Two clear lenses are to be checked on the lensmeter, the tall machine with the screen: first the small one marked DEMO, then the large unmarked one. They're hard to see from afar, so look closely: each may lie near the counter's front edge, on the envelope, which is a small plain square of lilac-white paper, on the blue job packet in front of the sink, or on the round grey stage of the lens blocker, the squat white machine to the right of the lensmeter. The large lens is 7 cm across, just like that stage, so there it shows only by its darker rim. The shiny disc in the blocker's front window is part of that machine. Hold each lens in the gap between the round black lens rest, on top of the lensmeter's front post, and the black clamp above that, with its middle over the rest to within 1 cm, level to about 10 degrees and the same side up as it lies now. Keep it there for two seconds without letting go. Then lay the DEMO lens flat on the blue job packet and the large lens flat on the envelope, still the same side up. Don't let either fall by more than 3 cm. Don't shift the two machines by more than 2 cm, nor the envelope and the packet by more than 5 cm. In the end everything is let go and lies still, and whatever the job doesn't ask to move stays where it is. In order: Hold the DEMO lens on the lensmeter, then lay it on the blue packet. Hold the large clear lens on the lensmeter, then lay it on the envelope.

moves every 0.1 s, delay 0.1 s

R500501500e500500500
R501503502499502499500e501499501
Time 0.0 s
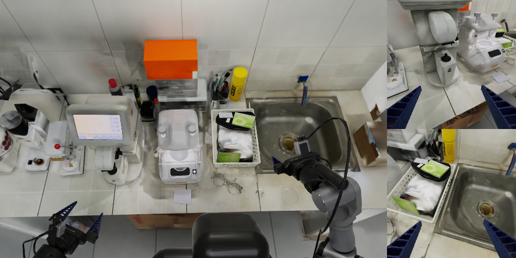C562 R590755359474559577595501531104e621755264 L414753306537525590593498462103e414696195

R502506504499503499500e502497502
R502507506498504498500e502496503
R505511507497507497500e503495504
R505512508498508496500e504493505
R505513509498508495500e505493504
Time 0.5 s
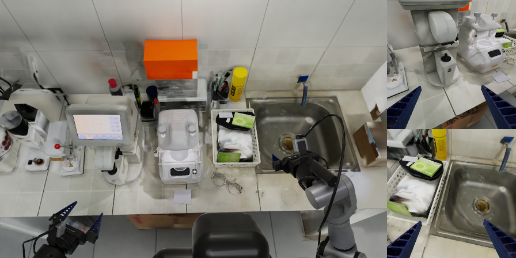C562 R593759362486562577598498520104e623753266 L414753306537525590593498462103e414696195

R507514510499509494500e505491505
R509514511500510494500e505491505
R509515510501511494500e505490505
R510513510503511493500e506488506
R511512509504510491500e506487505
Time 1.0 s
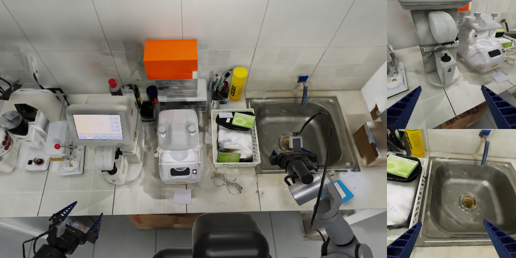C562 R599766368508561579599487499104e625748268 L414753306537525590593498462103e414696195

R511510509505510491500e506487506
R511508508507509491500e506486505
R511506507509507491500e507486503
R509505505511505491500e507485501
R507503504512503492500e507484501
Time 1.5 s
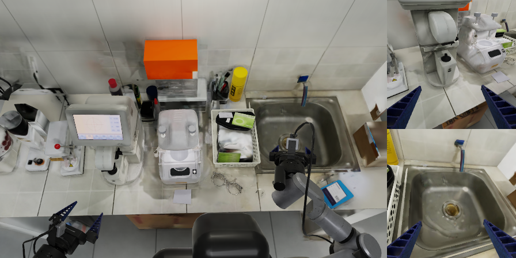C562 R606768372531544584594474479104e629740270 L414753306537525590593498462103e414696195

R504503501512501492500e507484501
R502502499512498493500e507484501
R498504497512495494500e507483499
R496504494511494495500e507483499
R493507490510492496500e506483498
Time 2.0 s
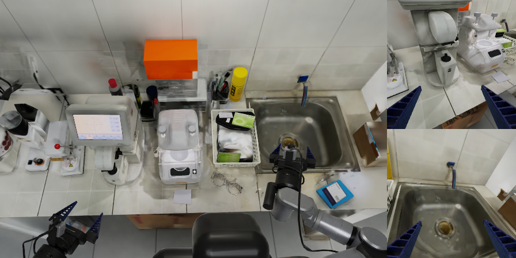C562 R606768372531519593592471476104e633732269 L414753306537525590593498462103e414696195

R491508487509489497500e507482496
R490512482507488498500e507481495
R490513478504487500500e506482494
R489516475502486501500e506481493
R489518471500486502500e505482493
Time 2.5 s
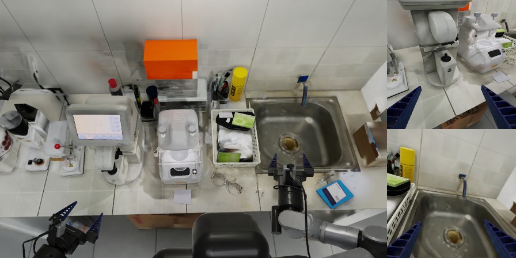C562 R601772363509505599596473493104e636723267 L414753306537525590593498462103e414696195

R489521467498486503500e505483492
R491521465496487504500e504483491
R493521463494488504500e504483491
R494520462493489504500e503483492
R494519461492489505500e502485492
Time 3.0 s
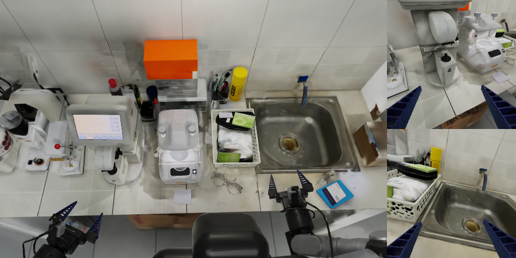C562 R595781345485512598597482517104e638714263 L414753306537525590593498462103e414696195

R495518461492491505500e502486492
R498516463492493505500e501488492
R497514466492493505500e501488493
R499512469492494504500e501489494
R499509473493496503500e500491495
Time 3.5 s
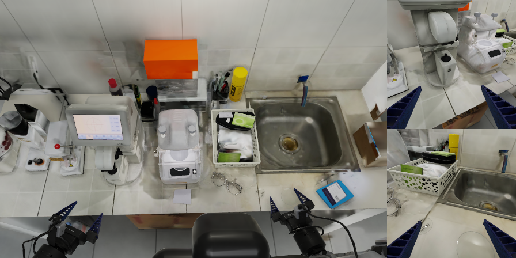C562 R593788328470522593595494532104e639708260 L414753306537525590593498462103e414696195

R499507478495497502500e500493496
R498505484496498502500e500496497
R500503491497499501500e500497498
R500501496e500498499
hold
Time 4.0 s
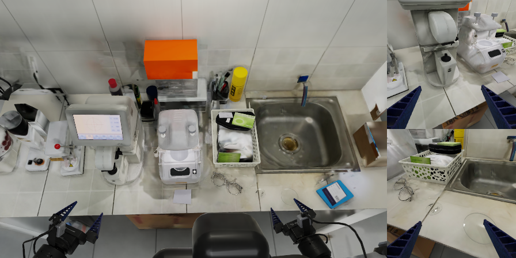C562 R593791319466528590593500536104e639706258 L414753306537525590593498462103e414696195

hold
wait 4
R489502508500500500487
R478504516500499500487
R481501513501499501492
R485500511501499501486
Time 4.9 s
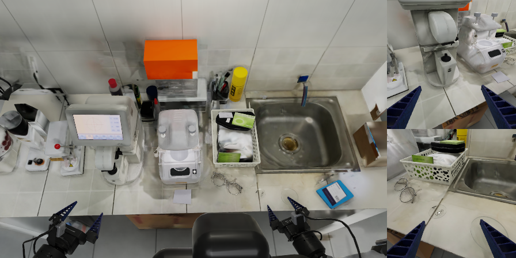C562 R587792323465528589593500537091e639708260 L414753306537525590593498462103e414696195

R485502512500500500487e500510499
R482501514501499501493e500511498
R491501507
R493501506500500500487
R493502506499500499487
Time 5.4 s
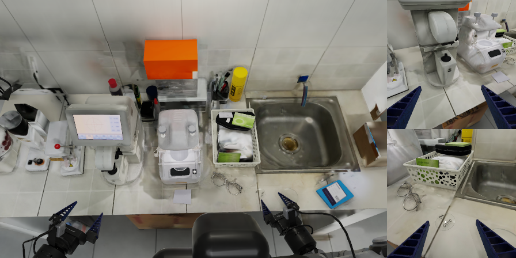C562 R582793327464528589593500537073e639712261 L414753306537525590593498462103e414696195

R490500507500500500493
R492500506
R494500505
R495499505e500505497
R495499504e501505496
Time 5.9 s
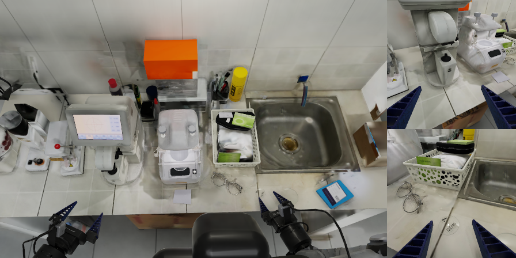C562 R578793330464528589593499538066e638715262 L414753306537525590593498462103e414696195

R496501503
R496501503
R497501502
R498500502
hold
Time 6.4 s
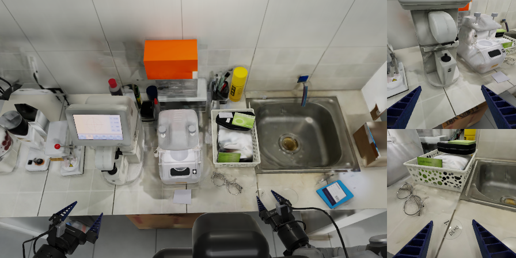C562 R576794330464528589593500537066e638717262 L414753306537525590593498462103e414696195

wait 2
R499508501501499500490
R499515500500499500490
R500517499500500500495
R501511498
R501510498
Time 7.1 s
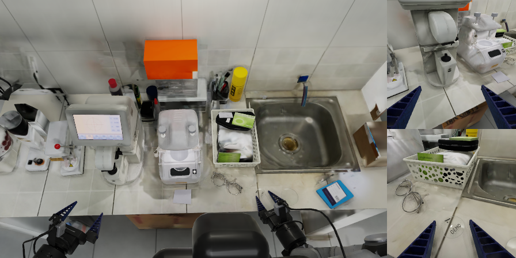C562 R575799331463527589592500538057e637721263 L414753306537525590593498462103e414696195

R501510499
R501510498
R501506498
R501505498
R501505499
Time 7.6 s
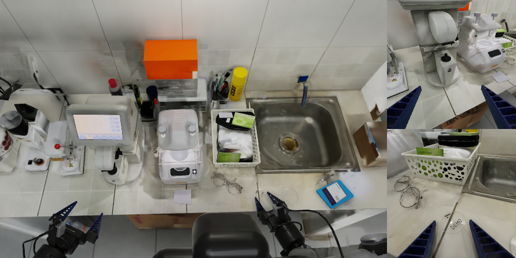C562 R575802331463527589592500538057e637724263 L414753306537525590593498462103e414696195

R501506498
R501506498
R501507498
R501506498
R501504498
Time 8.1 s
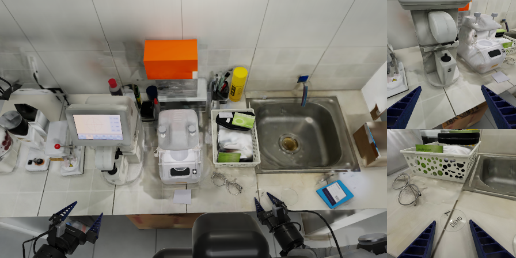C562 R575804332463526589592499538057e636726263 L414753306537525590593498462103e414696195

R502504497
R502504497
R502504497
R502504497
R502504497
R502504497
R502504498
R502504498
R502503497
R502503497
R502504498
R502504498
R502503496
R503504495
R503504495
R503504496
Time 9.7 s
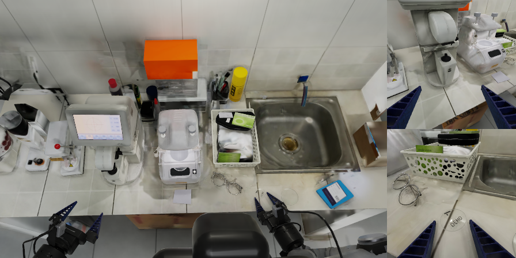C562 R575804331463526589592500538057e636726263 L414753306537525590593498462103e414696195

R502504496
R502504497
R502504497
R502504497
R502504497
R502504497
R502504497
R502504497
R502504497
R502504497
R502504497
R502504497498500500495
R502504497498500500495
R502503497499500499495
R501503497499500499495
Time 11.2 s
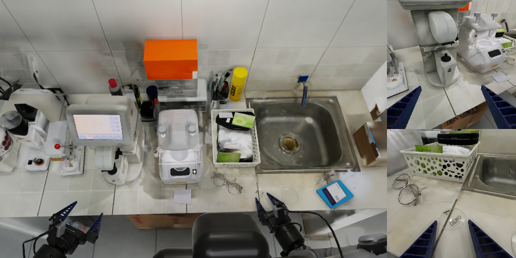C562 R576804331463526589592500538053e636726263 L414753306537525590593498462103e414696195

R501504497499501500495
R502504497499501500495
R502503498498500499495
R502503498498500499495
R502504498499500500495
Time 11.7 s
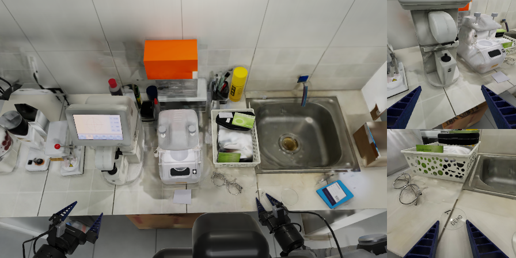C562 R575804331463527589592500538044e636726263 L414753306537525590593498462103e414696195

R502504498499501500495
R502503498499501499495
R502503498499501499495
R502504498499500500495
R502504498499500500495
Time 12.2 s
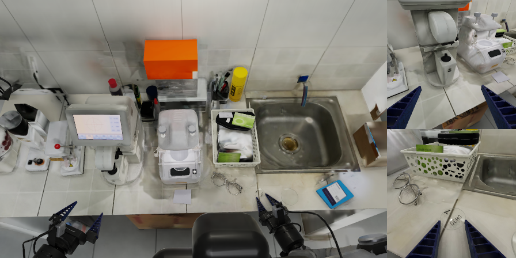C562 R575804331463526589592500538041e636726263 L414753306537525590593498462103e414696195

R502503498499500499509
R502503498
R502504498
R502504498
R502504498
R502504498
R502504498
R502504498
R502504498
R502504498
R502504498
R502504498
R502504498
R502504498498501501500
R502504498498501502500
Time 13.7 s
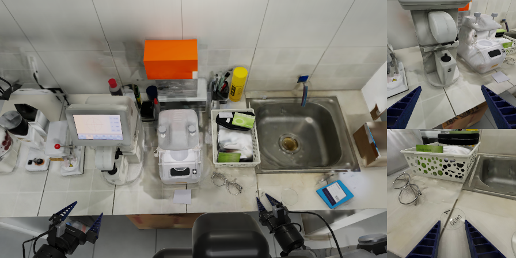C562 R576804331463526589592500538041e636726263 L414753306537525590593498462103e414696195

R502503498
R502504498
R502504498499500498500
R502504498500500495500
R502503498500500497500
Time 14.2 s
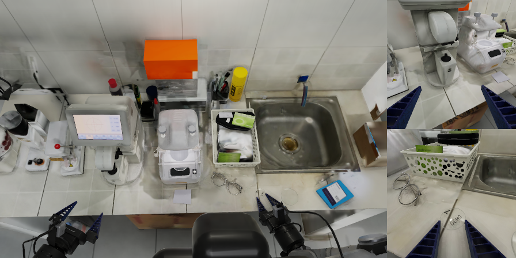C562 R576804331463526589592498538041e636726263 L414753306537525590593498462103e414696195

R502504498
R501500499498500501500
R500496500
R500489500
R499483501
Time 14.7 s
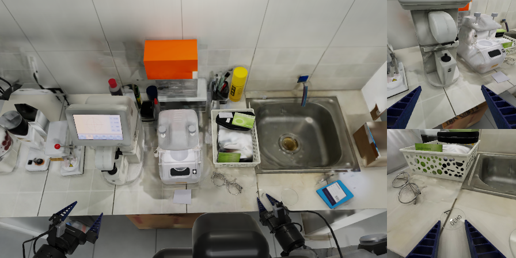C562 R576803330464528589592499538041e637724263 L414753306537525590593498462103e414696195

R498487502
R498494502
R498496502
R499496502
R499497503
R499497503
R499497503
R499497502
R499497502
R499497502
R499497502
R499497502
R499497502
R499497502
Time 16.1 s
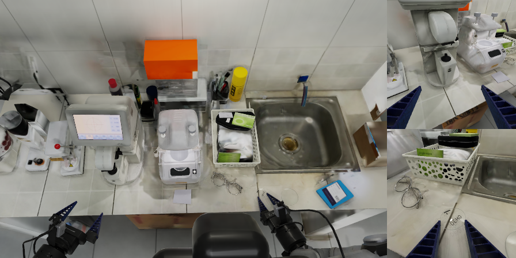C562 R576800330463528589592499538041e637721263 L414753306537525590593498462103e414696195

R499498501
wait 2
R485498498500494501500
R470497495500488501500
R465498494500485500500
R464499492499484500500
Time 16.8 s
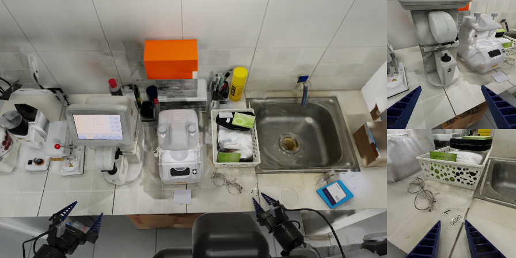C562 R566798329451527583586500551041e637721264 L414753306537525590593498462103e414696195

R465499493499485500500
R465499493500486500500
R464498493500487500500
R464499494500488500500
R463498496500490500500
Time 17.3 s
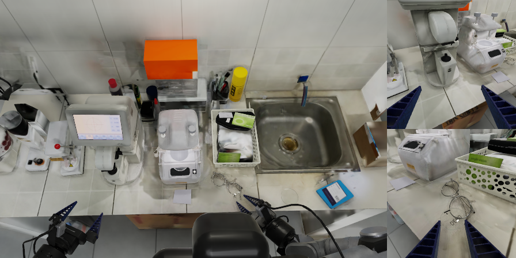C562 R548798325432528568571500571041e635723268 L414753306537525590593498462103e414696195

R463498497500491500500
R463498497500492501500
R464498498500493501500
R464499498500495500500
R463498499500495500500
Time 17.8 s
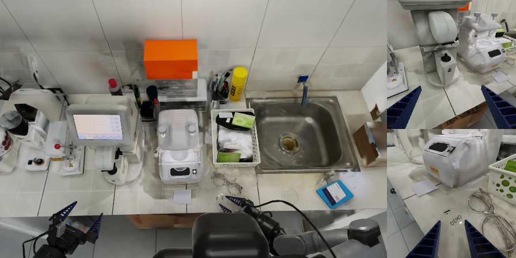C562 R530797324424528559561499579041e631729275 L414753306537525590593498462103e414696195

R462498498499496501500
R464497500500497501500
R464496500
R464495500500497500500
R464493499500497500500
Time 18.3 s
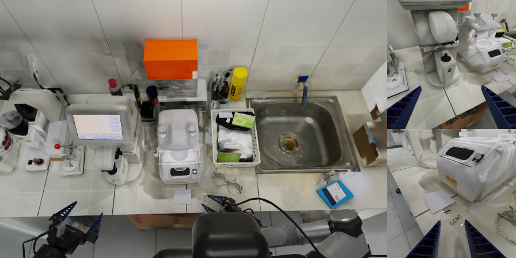C562 R511796324421528555557500582041e622737285 L414753306537525590593498462103e414696195

R465490501500498500500
R466489500499497501500
R466486501
R468485503501498500500
R467483503
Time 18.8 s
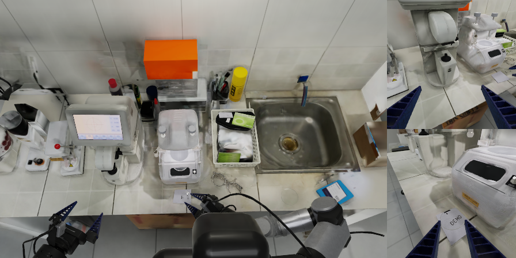C562 R494790324419528552554500584041e610740296 L414753306537525590593498462103e414696195

R468481504500498500500
R469480504
R470478505
R470478505501498501500
R471477506
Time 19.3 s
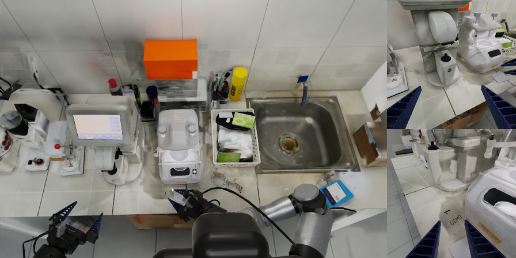C562 R478781326418528550552500586041e596737306 L414753306537525590593498462103e414696195

R472478506
R471478505500499500500
R471478505
R471477506501498500500
R471477505
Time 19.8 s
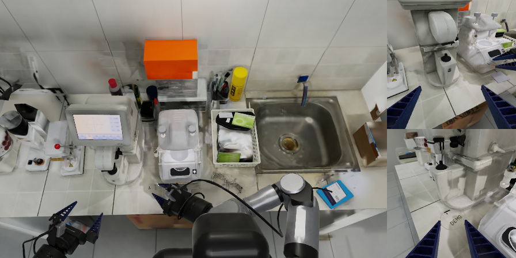C562 R463770328417528548550501587041e582730312 L414753306537525590593498462103e414696195

R471477506
R471477506
R472477506501499500500
R472477506
R483486504
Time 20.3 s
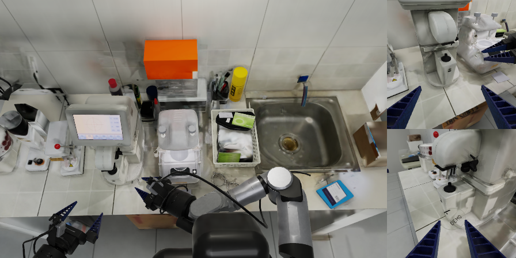C562 R450760330416528547549500587041e571723315 L414753306537525590593498462103e414696195

R494495501
hold
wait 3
R490501506
R480501513
R475499516
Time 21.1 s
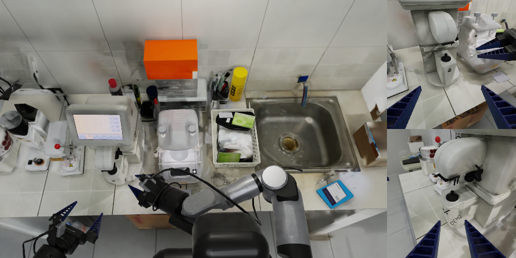C562 R443758333416528546548500588041e564720315 L414753306537525590593498462103e414696195

R475498516
R477498515
R481498513
R485498511
R491498506
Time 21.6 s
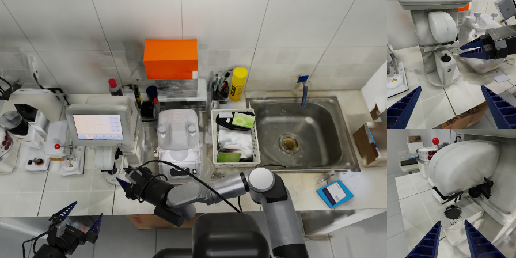C562 R433758339416528547549500587041e555720314 L414753306537525590593498462103e414696195

R493498505
R492499505
R492498505
R494498504
R494498503
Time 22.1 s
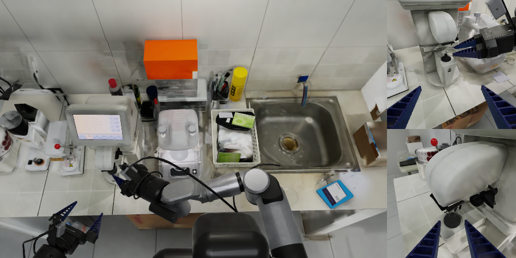C562 R429758342416528547549500587041e552719313 L414753306537525590593498462103e414696195

R494499502
R495499503
R495498503e496493499
R496498502e496493500
R498500500
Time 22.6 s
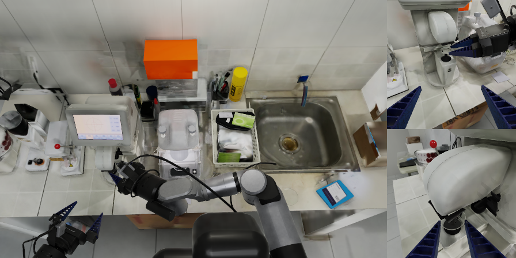C562 R427757343416528547549500587041e550718313 L414753306537525590593498462103e414696195

hold
hold
hold
hold
hold
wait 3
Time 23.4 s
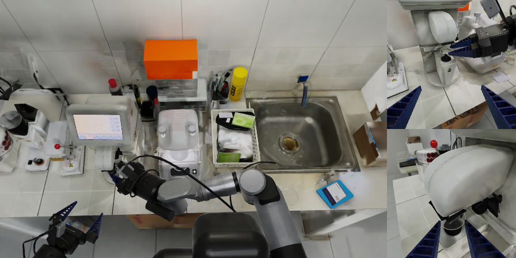C562 R427758343416528547549500587041e549717312 L414753306537525590593498462103e414696195

hold
hold
hold
hold
hold
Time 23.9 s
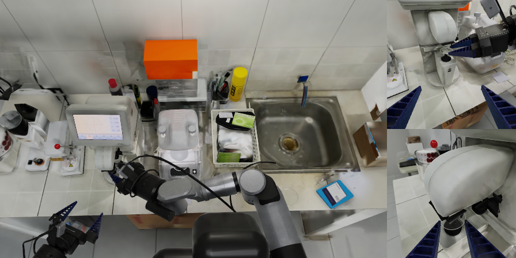C562 R427758343416528547549500587041e549717312 L414753306537525590593498462103e414696195

hold
hold
hold
hold
hold
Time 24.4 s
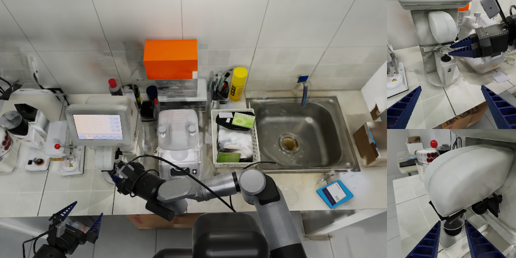C562 R427758343416528547549500587041e549717312 L414753306537525590593498462103e414696195

hold
hold
hold
hold
hold
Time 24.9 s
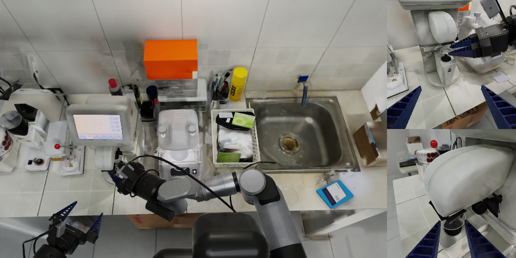C562 R427758343416528547549500587041e550717313 L414753306537525590593498462103e414696195

hold
hold
R513500493
R525500486
R532502483
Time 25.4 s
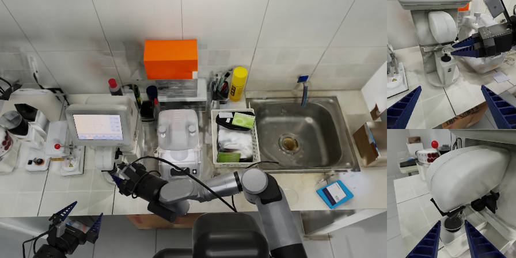C562 R432757341416527547549499587041e554717314 L414753306537525590593498462103e414696195

R531502480
R532502481
R532503481
R532506483
R532509484
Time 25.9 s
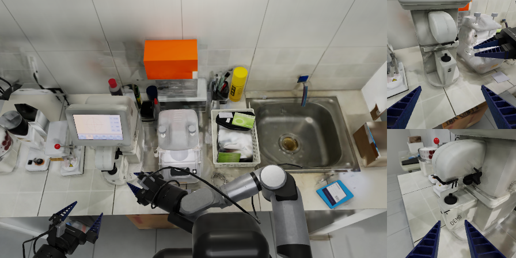C562 R448758332416527547549499587041e568719315 L414753306537525590593498462103e414696195

R532513486
R532516488
R531520491
R530522493499502500500
R530524494
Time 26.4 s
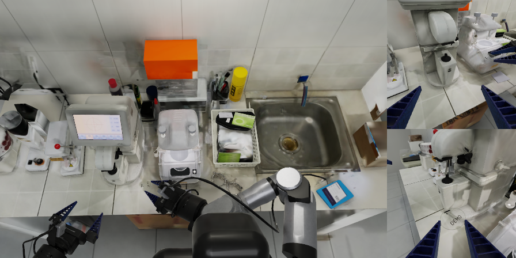C562 R464766327416527548549499587041e582725314 L414753306537525590593498462103e414696195

R529525495e524512491
R529526496499502500500e523511490
R528526496
R529526496
R529526496499502499500
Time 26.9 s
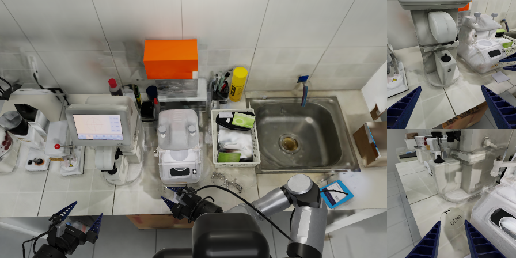C562 R478777326417526549551500586041e594731308 L414753306537525590593498462103e414696195

R529525495
R529524495
R531523497499502500500
R532522497499503499500e528512475
R533520497e529509473
